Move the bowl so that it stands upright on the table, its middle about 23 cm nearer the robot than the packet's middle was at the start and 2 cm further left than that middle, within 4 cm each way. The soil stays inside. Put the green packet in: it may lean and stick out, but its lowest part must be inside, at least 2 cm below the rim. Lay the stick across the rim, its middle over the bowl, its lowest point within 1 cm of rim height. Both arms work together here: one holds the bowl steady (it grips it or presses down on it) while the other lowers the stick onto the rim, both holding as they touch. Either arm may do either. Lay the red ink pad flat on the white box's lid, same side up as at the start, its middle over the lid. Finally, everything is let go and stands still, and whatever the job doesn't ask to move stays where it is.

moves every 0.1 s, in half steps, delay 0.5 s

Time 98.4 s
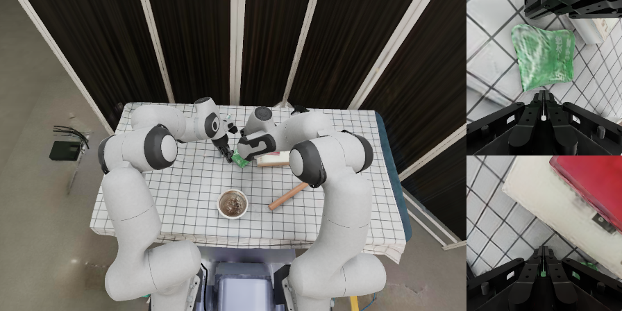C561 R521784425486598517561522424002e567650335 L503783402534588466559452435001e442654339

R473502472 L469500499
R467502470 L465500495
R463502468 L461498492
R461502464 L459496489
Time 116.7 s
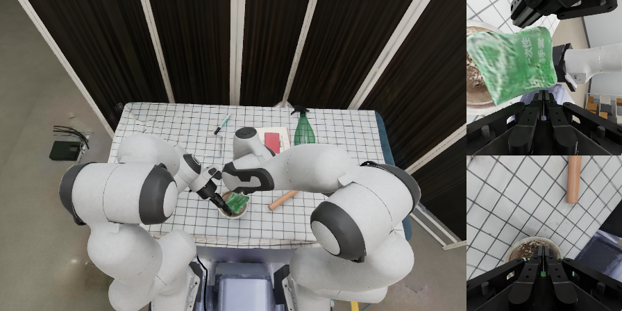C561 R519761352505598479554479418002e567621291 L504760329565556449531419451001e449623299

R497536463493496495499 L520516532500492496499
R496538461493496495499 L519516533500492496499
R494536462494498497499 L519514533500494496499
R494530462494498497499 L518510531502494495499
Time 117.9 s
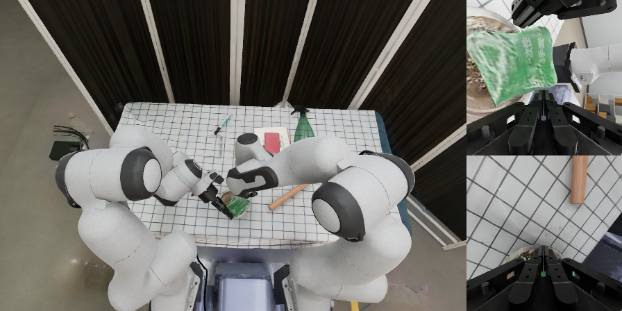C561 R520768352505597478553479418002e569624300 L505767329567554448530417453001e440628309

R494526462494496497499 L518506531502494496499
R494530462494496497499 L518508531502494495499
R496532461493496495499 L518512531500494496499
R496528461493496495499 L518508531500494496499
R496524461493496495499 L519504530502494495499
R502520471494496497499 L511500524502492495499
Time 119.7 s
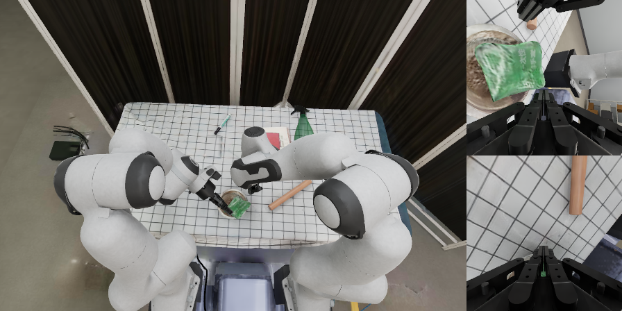C561 R527764358502597475553478418002e570623298 L503762334568558456536421451001e446624301

R598498486500498512499 L486506503506480527499
R600502490501498513499 L484508504507480528539
R597504489503498517499 L481510506508478530539
R602506490503498521499 L479510512510476534537
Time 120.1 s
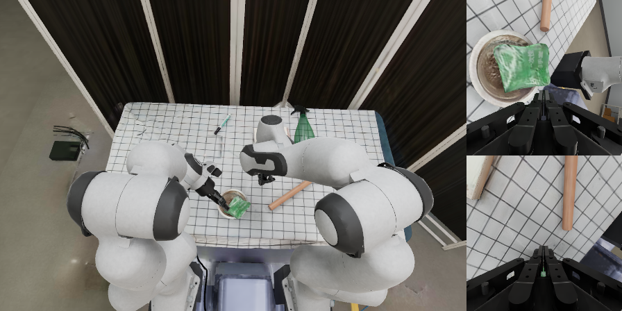C561 R537756363498597477554482418002e570621290 L500760336561569462549429449001e458620289

R587504487503498514499 L481510504507480528524
R587512487502500515540 L480508505507478528511
R584518489503498517540 L479510507508476530500
R590526493502498520540 L475510512510474534500
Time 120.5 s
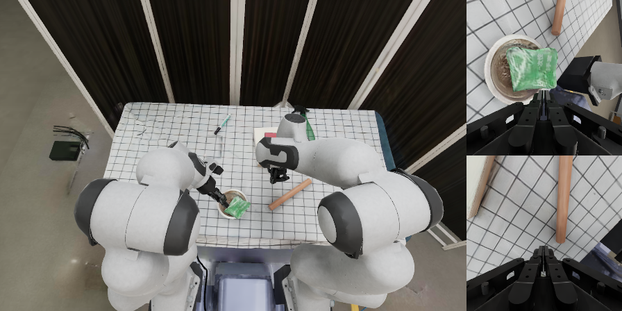C561 R549756365488596476556487418002e572620289 L499760339556577468559437450017e464620284

R570526490500498516540 L479510503509478527500
R562542492499498514529 L477508504509480527500
R548550496498498513517 L474510503509480527500
R541552500499498510500 L472510504509478527500
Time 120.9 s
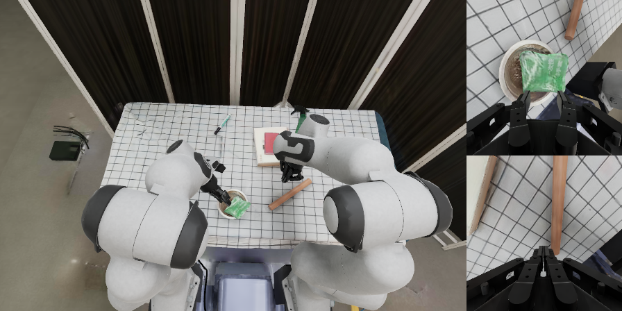C561 R562757367479595478556493417016e576620290 L498761343548584474568446451040e468620280

R536548503499498510500 L473510501508480526500
R533540502499496510500 L473510497507482524500
R528534500499496507500 L469510499505482525500
R523530501498496505500 L468510500506482527500
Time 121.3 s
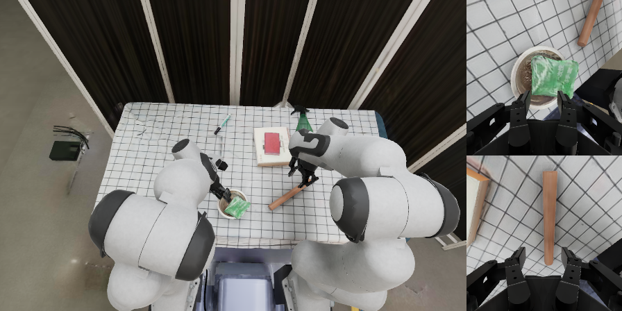C561 R573761367474594479556497417058e580621293 L498761347540589481577456453040e471620277

R520526498499496503500 L465512499506482527500e552516457
R516522496499494503500 L462512498506484527500e553516459
R518522495499494503500 L459512500504484528500
R517516493498494501500 L455510502504482528500
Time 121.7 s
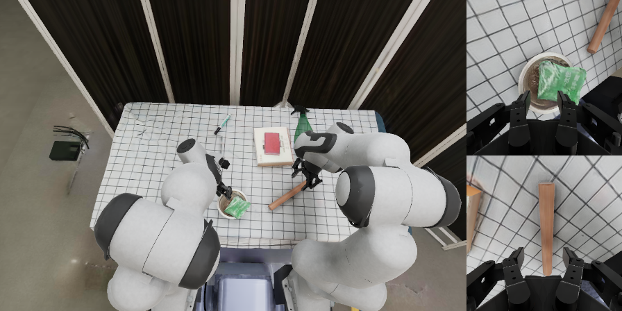C561 R577767368470593479555499416058e584623299 L497762350534593487582463456040e473621275

R517512493498494501500 L455510505504482528500
R516506491498492501500 L460508502504486523500
R516504491498492501500 L462508498501488518500
R515504489500492500500 L465508495501490513500
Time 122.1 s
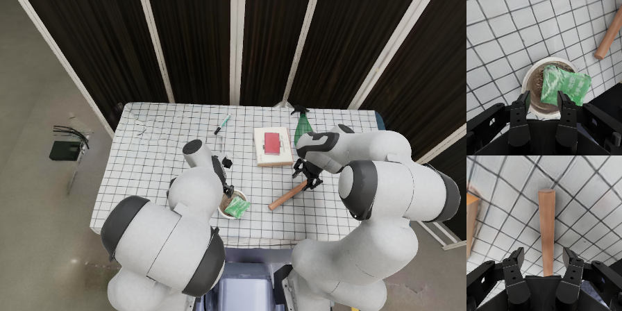C561 R578770369469593480554500416058e586625302 L498762351528596491586471459040e476621273

R514504488498492501500 L467508494500490512500
R514504488498492501500 L467508494500492512500
R514504488498492501500 L468508493500492512500
R514504488498494501500 L467508491500492512500
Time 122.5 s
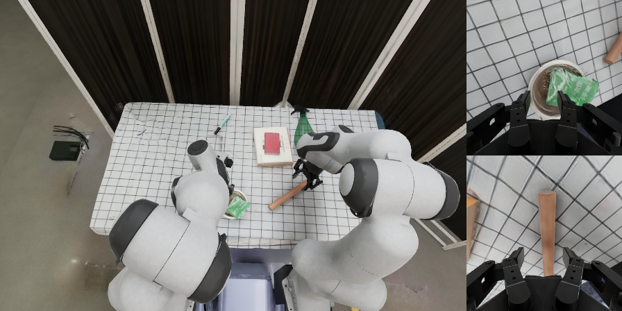C561 R578771369469593480554500416058e587625303 L496762353522597494590477462040e478622271

R514504488498494501500 L467508491500492512500
R514504488497494499500 L467508491500492512500
R509504488497494499500 L467508491500492512500
R507502489497494499500 L467508491500492512500
R507502489 L469508490500492512500
R507502489 L476506490499496510500
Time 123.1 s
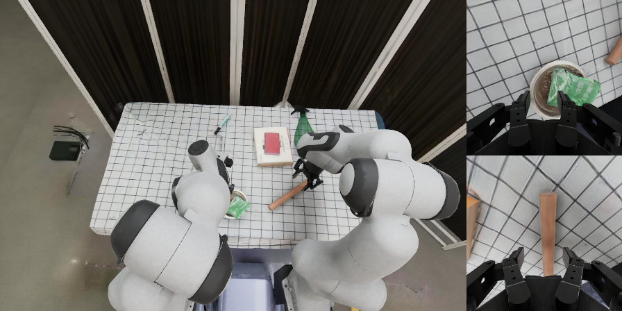C561 R578771369468593480555500416058e587625303 L496762353522597495590478462040e479622271

R507502489 L484504493498498505500
R507502489 L493500495
R506502490 L495500496
R502500492 L497502495
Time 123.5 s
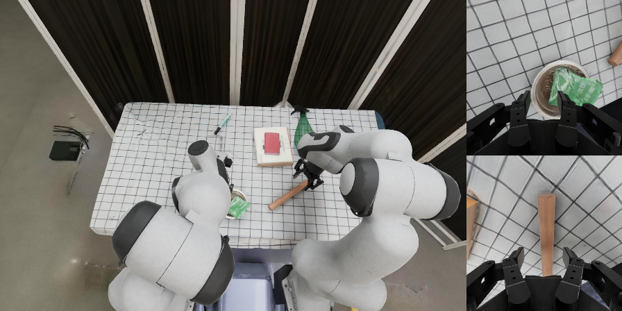C561 R579771369469593480555500416058e588625303 L494763353520598495591480464040e480623270

R500500496 L499502494
L499502494
R497498499 L499502494
R496498500 L499502494
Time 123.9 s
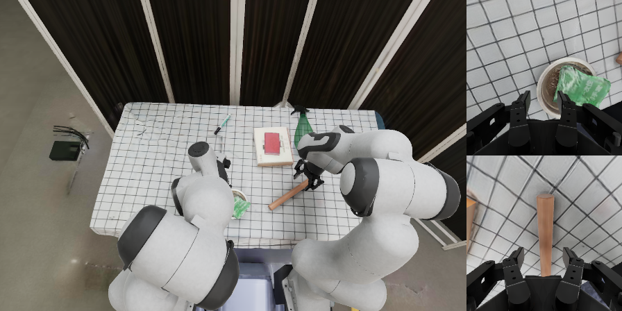C561 R580772368469593479556500417058e588625303 L492763353517598496592483465040e482623269

R496498500 L499502494
R496498500 L499502494
R496498500 L500500496
R496498500
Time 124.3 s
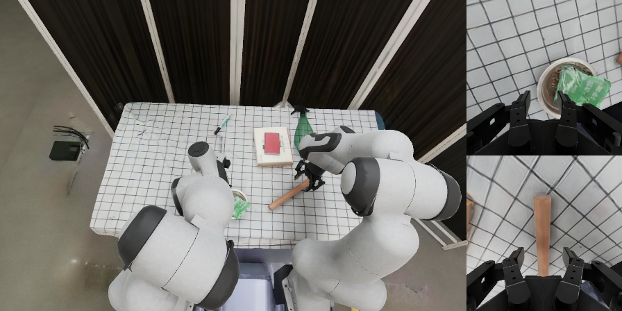C561 R580772368469593478557499418058e588626303 L492763353517598496592483465040e482623269

hold
hold
hold
hold
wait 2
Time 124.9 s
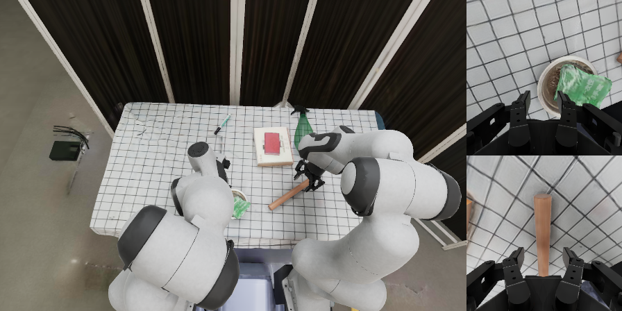C561 R580772368469593478557499418058e588626303 L492763352517598495592482465040e482623269

hold
R501512502 L501508502
R501524502 L501516502
R503540505 L502530503
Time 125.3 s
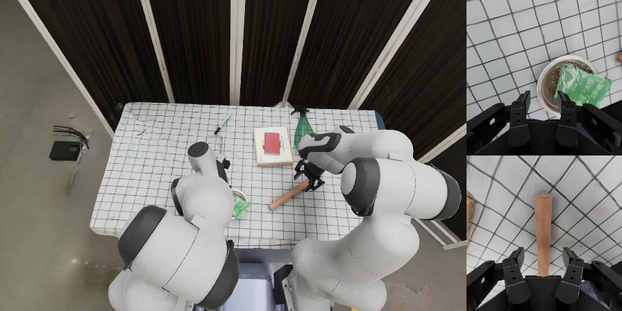C561 R580772368469593478557499418058e588626304 L492764352517598494592482465040e482624269

R504552507 L505538504
R505550509 L511538503
R506544510 L519538501501500493500
R506536510 L523536501500498488500
R509526511 L525532500500498488500
R509520508 L525526500499498487500e431486573
R509518508 L528522500501500486500
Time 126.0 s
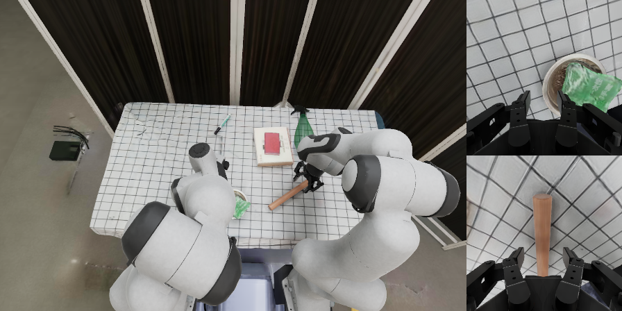C561 R579776367469592477557499418058e590627306 L489767352512599495593487465040e482624272

R508518507 L527518503502500487500
R508518507 L527516508505500488500
R508516507 L529506511507500487500
R510514506 L529498516508500486500
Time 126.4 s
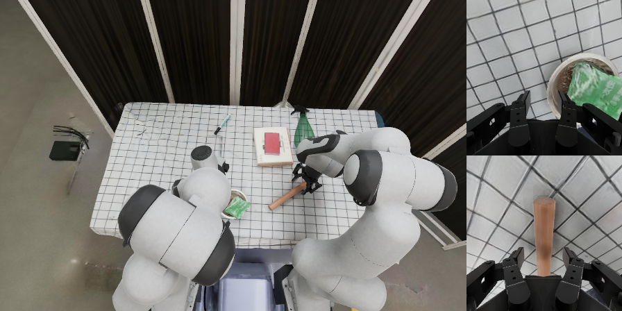C561 R579780368468592477557499418058e592630310 L489772352511599494593487465040e480623280

R510512506 L528490516508502486500
R510510506 L526488517508502486500
R507510505 L525488516509502488500
R507510505 L525488516509502488500
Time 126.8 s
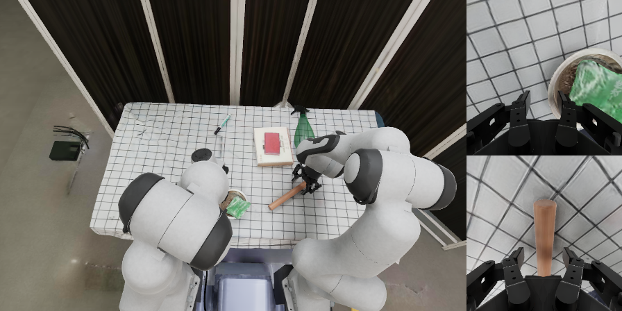C561 R579781368468592477557499418058e593630311 L489776350511599491593487467040e479623285

R506508503 L525488516508502486500
R504506502502500499460 L525488516508502486500
R504506502502500499460 L524488514508502486500
R502504503502500499460 L524488514508500486460
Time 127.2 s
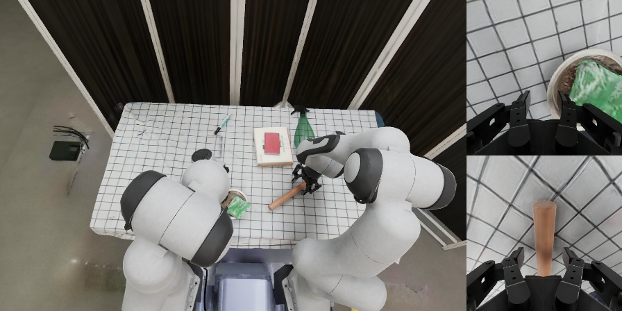C561 R580782368468592477557499418058e593631311 L489776350512599491593486466040e479624286

R502504503502500499460 L526488513507500487460e480494502
R502504503502500499475 L526488513507500487462e482494501
R502504503502500499475 L526488513507502489478
R502504503502500499475 L525488511507502489490
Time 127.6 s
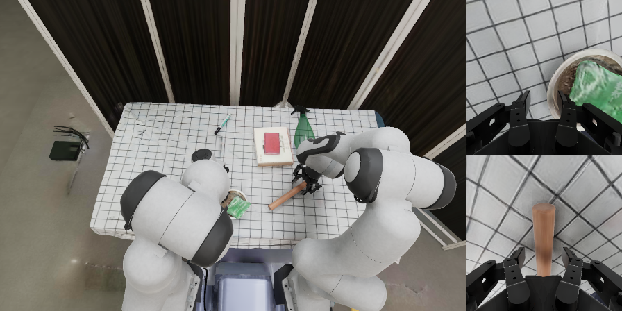C561 R580782368468592477557499418040e593631311 L489776350512599492593486466040e479624286

R502504503 L525490511507502489490
R502504503 L524490510507502489490
R502504503 L524490510507502489490
R502504503 L524490510507502489490
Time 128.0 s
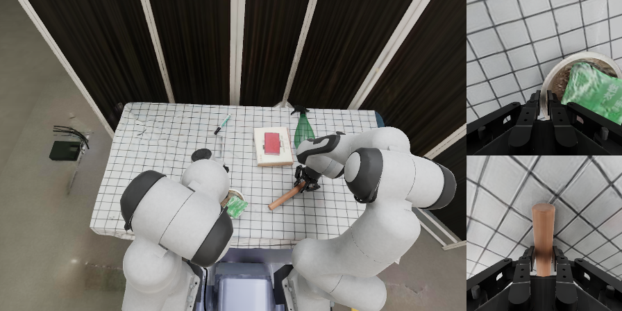C561 R580782368468592477557499418026e593631311 L489776351512599492593486467010e479624286

R502504503 L524490510507502489490
R502504503 L524490510507502489490
R502504503 L524490510507502489490
R502504503 L524490510507502489490
R502504503 L522490511506500490490
R502504503 L517492509505500493490
R502504503 L512494505503500494490
R502504503 L509494504503500494490
R502504503 L508494502502500495490
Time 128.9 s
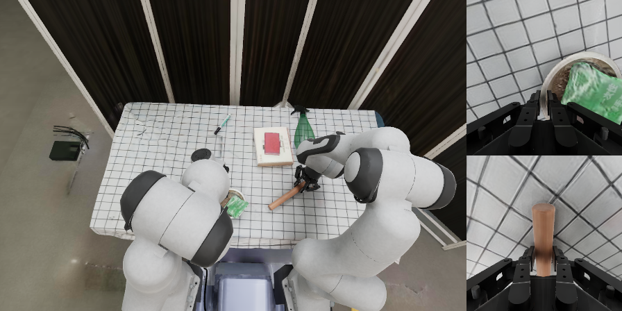C561 R580782368468592477557499418026e593631311 L490776351513599493593485466010e479624286

R502504503 L508494502502498495490
R502504503 L508494502502498495490
R502504503 L508496502502498495490
R502504503 L507496501501498493490
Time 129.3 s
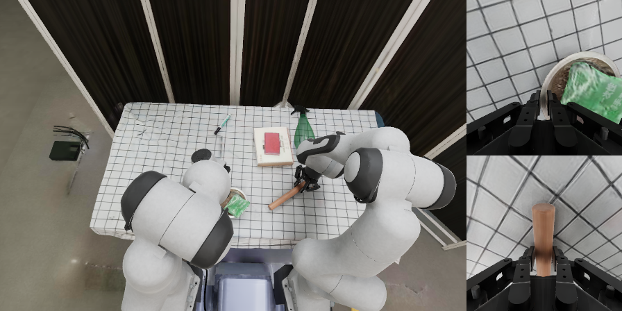C561 R580782368468592477557499418026e593631311 L491776352514599494592485465010e479624286

R502504503 L507496501501498493490
R502504503 L507496501
R502504503 L507496501
R502504503 L507496501
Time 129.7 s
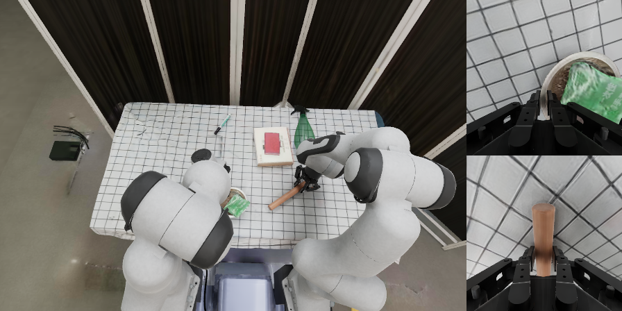C561 R580782368468592477557499418026e593631311 L491775352514599495592485465010e479624285

R502504503 L507496501
R502504503 L504496500
R502504503
R502504503
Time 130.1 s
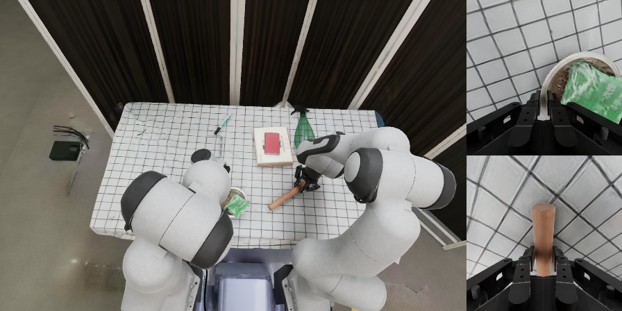C561 R580782368468592477557499418026e593631311 L491775352515599495592484465010e479623286

R502504503 L495502498
R502504503 L495502498
R502504503 L495502498
R502504503 L495502498
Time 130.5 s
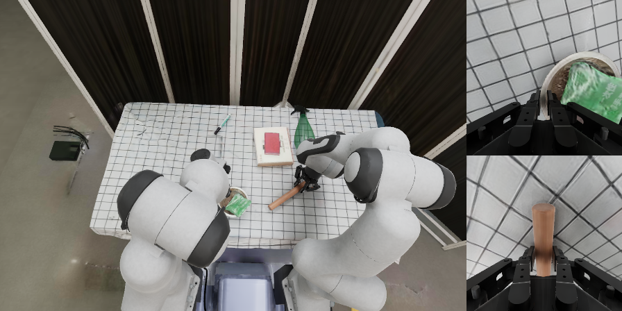C561 R580782368468592477557499418026e593631311 L493775352517598495592482466010e477623286

R502504503 L496502498
R502488503 L496502498
R502470503 L496504498498502504490
R500440504 L496504498
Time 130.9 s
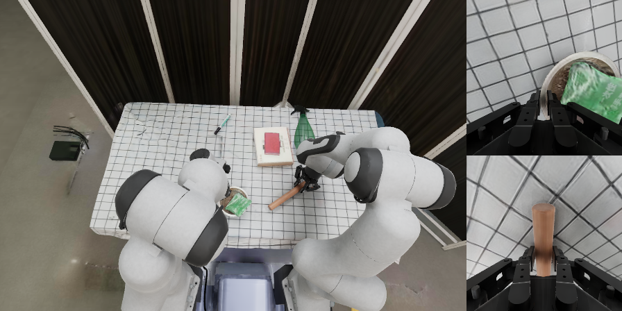C561 R580782368468592477557499418026e593631311 L493775353518598495592482466010e477623286

R497410502 L496504498
R493386495501498497490 L496506498495502503490
R469380485501496497490 L496506498495502503490
R444384479502494499490 L496506498495502503490
R421394474500494500490 L496506500496500505490
R432426469 L498504501496502505490
R424450463497496499490 L497504502496502505490
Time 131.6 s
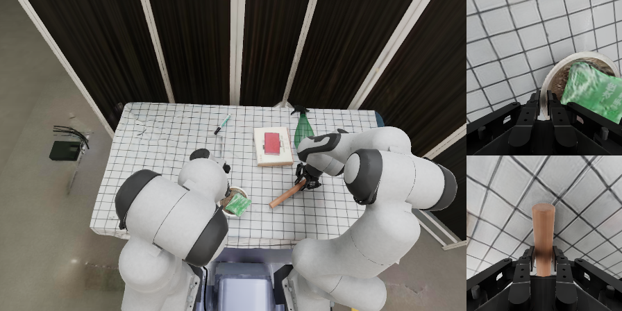C561 R581777370469592478558500418026e591629308 L493775353518598495592482466010e476623286

R416470460497496499490 L495504503497502506490
R402478457498496501490 L493506504497502506490
R418480461 L491506505498502508490
R417480462499498498490 L491506505498502508490
